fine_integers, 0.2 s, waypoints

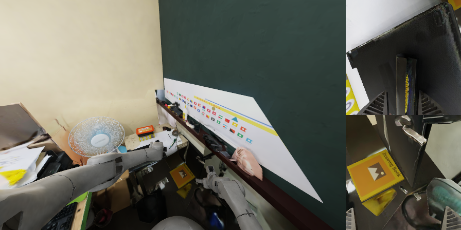R 450 -223 -24, 51 1 -86, 2 -100 0, 119. L 670 207 53, 55 24 -80, -82 -2 -57, 41. Base. Camera 50 23 820, 86 -1 -51, -2 -100 -1
45016,-22336,-2358,-30227,-253,-8237,11894,67005,20670,5335,-18722,17041,-3398,4137,0,0,0

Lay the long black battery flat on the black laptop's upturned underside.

45018,-22336,-2366,-30233,-253,-8218,11885,65965,20204,6620,-18727,17069,-3391,4546,0,0,-6
